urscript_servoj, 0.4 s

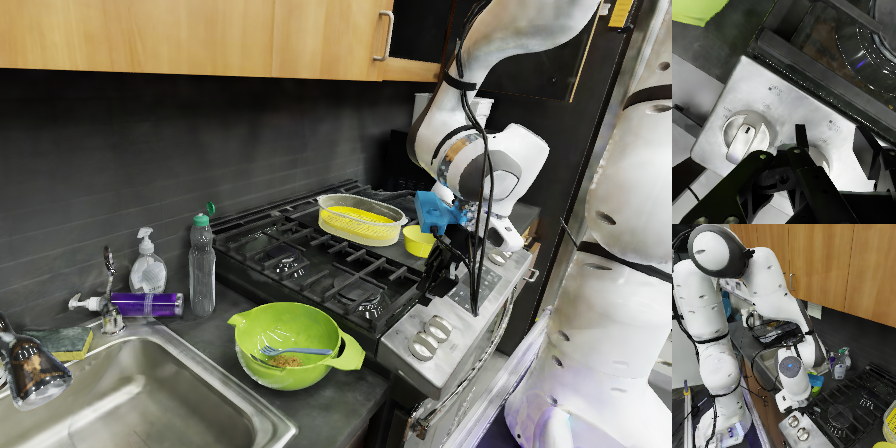R joints -3 -1 -17 -167 93 168 33, 279 -133 113, 29 13 -95, 56 -83 6, 40. Camera 17 528 522, 55 -74 -38, -77 -63 11
servoj([-0.0580, -0.0218, -0.3015, -2.9230, 1.6178, 2.9360, 0.5800])
rq_move(140)

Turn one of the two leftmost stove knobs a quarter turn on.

servoj([-0.0393, -0.0117, -0.3805, -2.9578, 1.8500, 3.0227, 0.7294])
rq_move(139)
